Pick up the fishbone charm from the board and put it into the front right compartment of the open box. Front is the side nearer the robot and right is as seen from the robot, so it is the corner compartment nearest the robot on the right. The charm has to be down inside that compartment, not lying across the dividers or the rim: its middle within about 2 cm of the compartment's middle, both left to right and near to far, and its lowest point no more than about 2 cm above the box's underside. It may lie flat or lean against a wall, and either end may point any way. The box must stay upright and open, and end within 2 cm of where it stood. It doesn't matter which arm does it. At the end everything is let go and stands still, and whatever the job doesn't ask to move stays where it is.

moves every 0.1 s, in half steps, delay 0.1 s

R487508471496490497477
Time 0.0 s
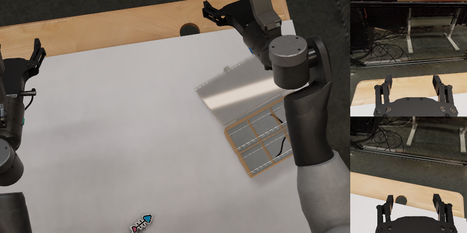C575 R524738379467557576592501539073e571732260 L420742355495528596600499506073e437736213

R476514443491482496477
R461526405485470491485
R451530385484462489500
R447534372482458486500
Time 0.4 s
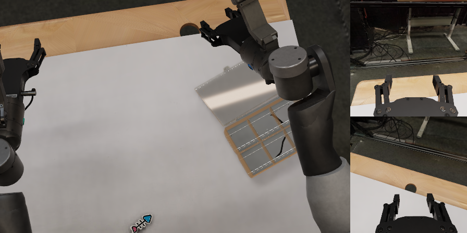C575 R518742366459563566585501552051e578731258 L420742355495528596600499506073e437736213

R447534372484456487500
R452538369485454481500
R450538368486454479500e583432544
R452536375488454477500
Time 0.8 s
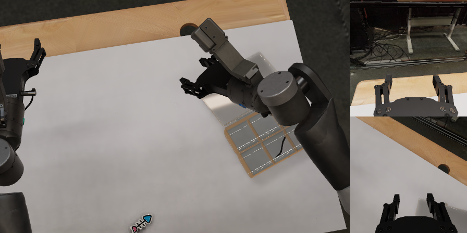C575 R505750336448576540563502578051e597720263 L420742355495528596600499506073e437736213

R451536375490454478500
R451538375490452478500
R452538375490450476500
R454540377493448472500e467428608
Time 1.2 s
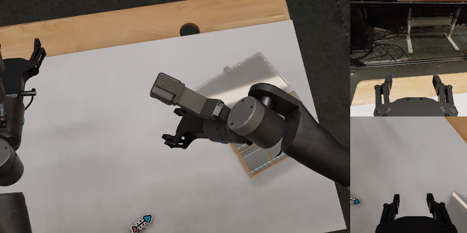C575 R496756314450585519538502593051e601710275 L420742355495528596600499506073e437736213

R454542377497444471500
R457546384500440467500
R458548386502438466500e369422610
R467548408509436465500
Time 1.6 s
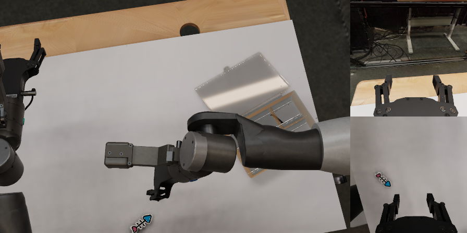C575 R486764288465594498499502600051e587697295 L420742355495528596600499506073e437736213

R474550422511436465500
R482548444512438468500
R487546461516438468500
R495536485517450477500e360414500
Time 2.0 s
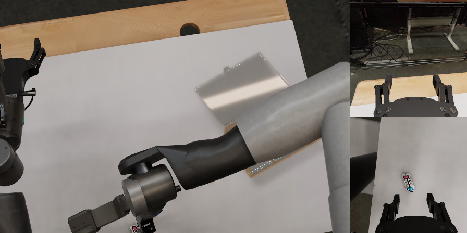C575 R480775271492600495450501587051e554681307 L420742355495528596600499506073e437736213

R498528498514462482500e394428490
R506514511510482490500
R501504506505496497500
hold
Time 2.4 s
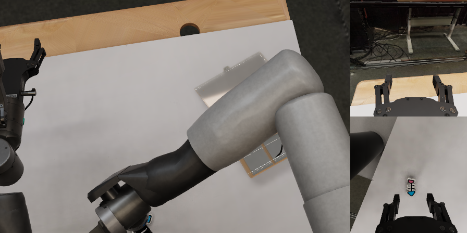C575 R480778271500600500437500578051e538672306 L420742355495528596600499506073e437736213

hold
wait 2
R502516498500498500500
R507530497500496500500
R509538498
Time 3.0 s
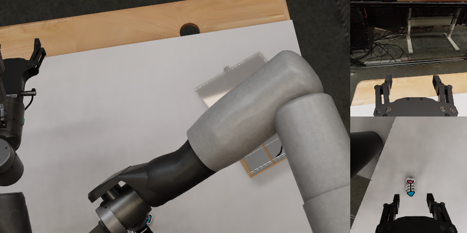C575 R480780271500600500437500577051e538673306 L420742355495528596600499506073e437736213

R504538499
R502534500
R502530500
R502522500500498500494
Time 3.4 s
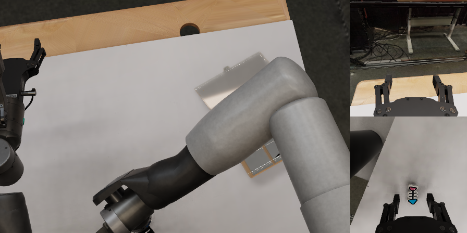C575 R481787271500600500436500577051e537677305 L420742355495528596600499506073e437736213

R500516500500498500494
R500510498500498500460
R500506498500500500460
R502502498500500500467
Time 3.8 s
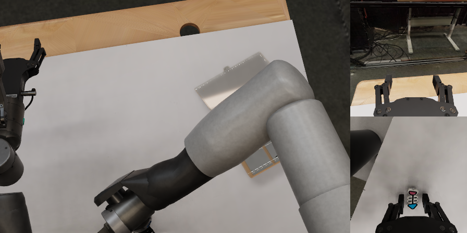C575 R481789271500600500435500576027e536678305 L420742355495528596600499506073e437736213

R502500500500500500482
R502500500500500500482
R500500500500500500482
R507470503
R515442507500504498490
R545420529502514498490
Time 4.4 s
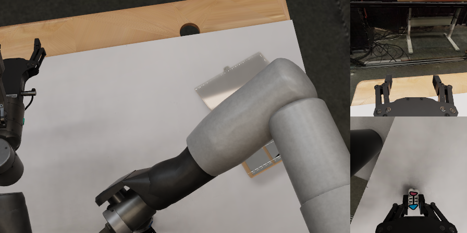C575 R482786271501600500436500577019e539676306 L420742355495528596600499506073e437736213

R573412544502524498490
R597426557503530496490
R603442558503532496490e616442510
R612460562503534496490e615436497
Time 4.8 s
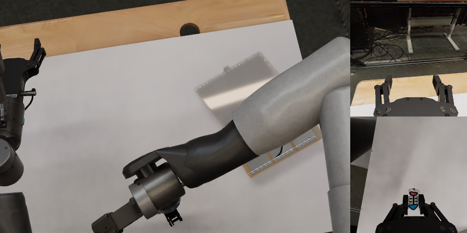C575 R501770281504600501454501589019e561667309 L420742355495528596600499506073e437736213

R617468569505534495490
R623480568503536493490
R622486566503536493490
R622494566501538494490e593448461
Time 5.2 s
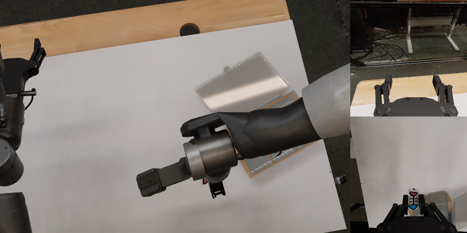C575 R525765295508600502477500597019e583657305 L420742355495528596600499506073e437736213

R622498566501538494490e582452456
R627504571501538492490
R623510568500538492490
R623518568500538492490
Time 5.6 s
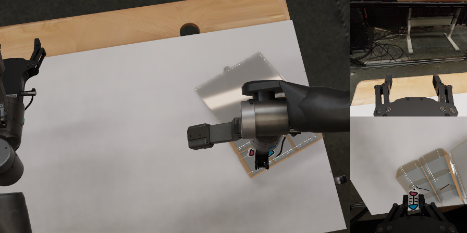C575 R549766308513599499503501600019e600651297 L420742355495528596600499506073e437736213

R621522568501536492490e561522459
R598524553501530494490e549534467
R569526535498524498490
R531516518498510500490
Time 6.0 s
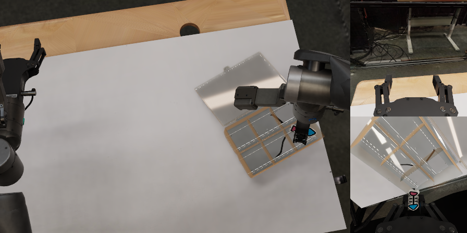C575 R568771319516599496524500597019e608653291 L420742355495528596600499506073e437736213

R513506507e507510497
Re505510497
hold
hold
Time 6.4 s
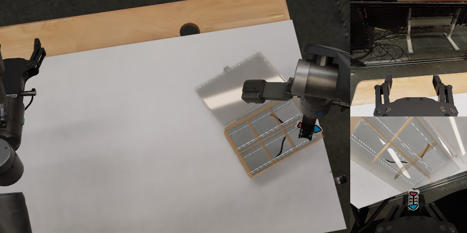C575 R569772320517599496525500597019e609655290 L420742355495528596600499506073e437736213

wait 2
R502520500500504500490
R504538501500506500490
R504548499
R500548500e497542506
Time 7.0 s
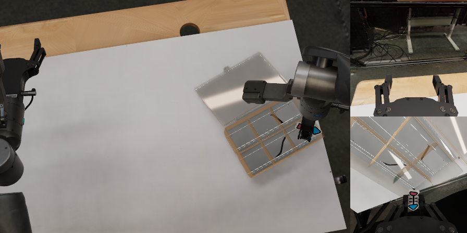C575 R570776320516599495528500596019e609658291 L420742355495528596600499506073e437736213

R498542500e497542504
R498538498
R498530500
R498524500
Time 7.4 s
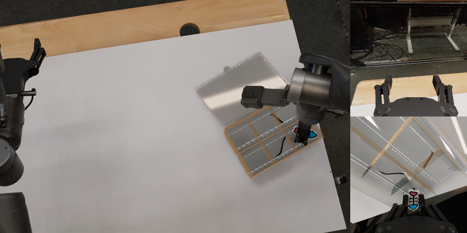C575 R570784320516599495528500596019e608664292 L420742355495528596600499506073e437736213

R498516500500500500514
R498510502500500500505
R498504502
hold
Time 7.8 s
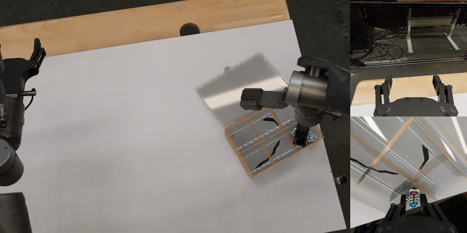C575 R570787320517598495528500596024e607666293 L420742355495528596600499506073e437736213

hold
hold
R498492502
R498480500
R500458500
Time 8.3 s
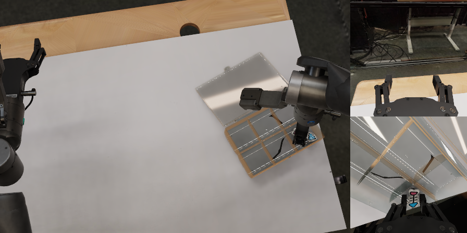C575 R570786320516599495528500596024e607665293 L420742355495528596600499506073e437736213

R500442500
R500428502
R500422502
R500430502502500500532e523476474
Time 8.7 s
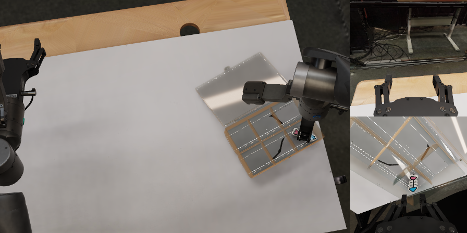C575 R570774320517598495528501596024e610660290 L420742355495528596600499506073e437736213

R500440502502500500532e519482477
R496466501500500500522
R497486504502500500505
hold
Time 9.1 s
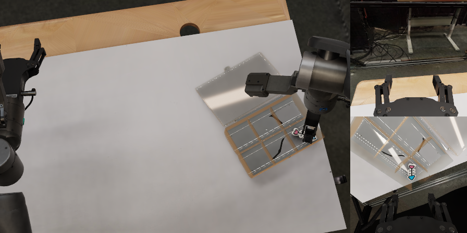C575 R570765320517598495528500596055e613656286 L420742355495528596600499506073e437736213

hold
hold
hold
hold
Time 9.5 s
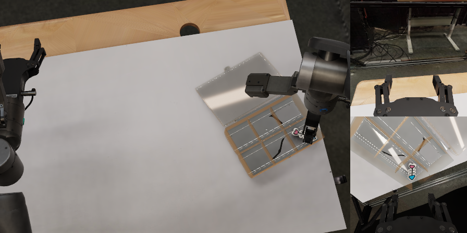C575 R570765320517599495528500596055e614656286 L420742355495528596600499506073e437736213

hold
hold
hold
hold
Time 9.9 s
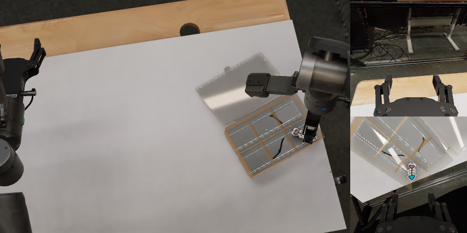C575 R570765320517599496528500596055e614656286 L420742355495528596600499506073e437736213

hold
hold
hold
hold
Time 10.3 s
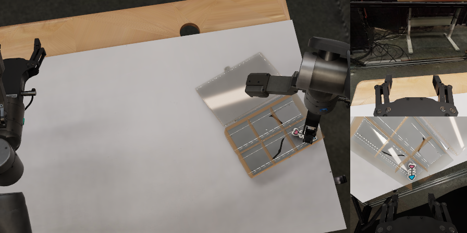C575 R570765320517599496528500596055e614656286 L420742355495528596600499506073e437736213

hold
hold
hold
hold
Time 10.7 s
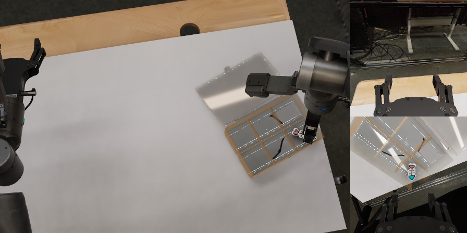C575 R570765320517599496528500596055e614656286 L420742355495528596600499506073e437736213

done
